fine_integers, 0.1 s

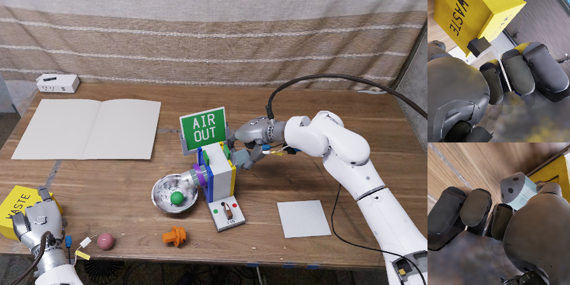R 581 -94 126, -9 24 -97, -94 -33 0, 46, tips -17 -139 238, -16 -193 238, 4 -138 136, 28 -137 128, 36 -151 114. L 429 407 108, 47 49 -73, 50 54 68, 73, tips -64 128 223, -63 211 223, -24 140 124, -1 144 121, 16 150 113. Camera 27 -1 824, 66 -2 -75, -1 -100 1
58150,-9445,12624,-24299,17224,3154,4585,-1663,-13946,23763,-1555,-19306,23791,359,-13839,13601,2845,-13668,12769,3631,-15091,11401,42924,40672,10807,9890,25072,9783,7269,-6422,12808,22332,-6302,21107,22327,-2423,14026,12446,-64,14380,12103,1605,15032,11321

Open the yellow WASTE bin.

58152,-9421,12648,-24295,17198,3164,0,-1678,-13868,23775,-1549,-19294,23788,358,-13840,13600,2845,-13668,12769,3631,-15091,11401,43067,41409,10828,9589,25115,10095,7569,-6416,12824,22333,-6292,21085,22330,-2423,14026,12446,-64,14380,12103,1604,15035,11319
